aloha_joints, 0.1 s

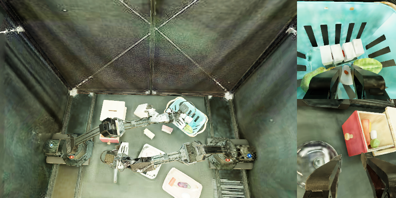R joints 11 48 -39 -47 54 33, -12 204 137, 47 60 -65, 87 -20 45, 34. L joints 16 55 -49 6 47 -29, 199 -211 91, 23 -56 -79, -78 -59 19, 15. Camera -210 6 1259, 43 1 -90, 3 -100 0
[0.277, 0.954, -0.857, 0.098, 0.817, -0.499, 0.25, 0.196, 0.836, -0.688, -0.814, 0.938, 0.574, 0.55]

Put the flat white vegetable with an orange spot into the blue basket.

[0.277, 0.950, -0.858, 0.107, 0.792, -0.496, 0.00, 0.199, 0.837, -0.689, -0.815, 0.939, 0.573, 0.54]
